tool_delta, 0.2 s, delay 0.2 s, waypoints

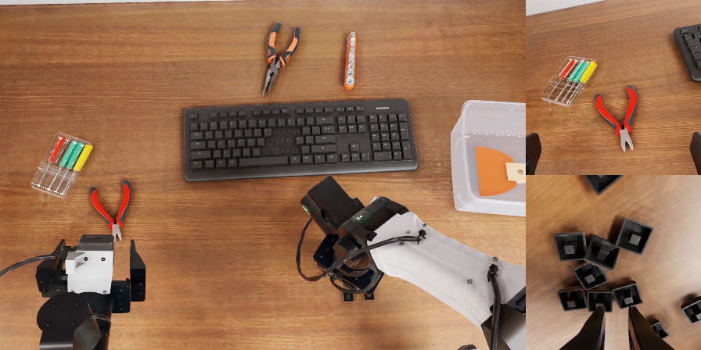R 141 868 168, 0 100 -1, 83 -1 -55, 16. L -234 763 179, -12 43 90, 98 18 4, 94. Camera 897, 1 93 36, 100 -1 0

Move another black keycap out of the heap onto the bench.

R504490494503501502499 L501500500500500500501
